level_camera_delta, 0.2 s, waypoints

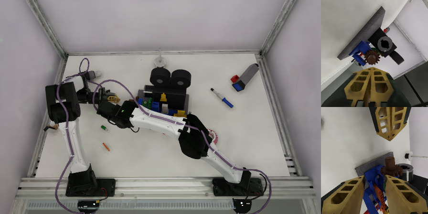R -154 863 463, -2 79 61, 35 -56 75, 37. L -217 874 538, 98 18 2, 12 -71 70, 0. Camera 966, -2 87 49, 100 2 0

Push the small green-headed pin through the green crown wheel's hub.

R449481491501498538501 L500500500500500500500
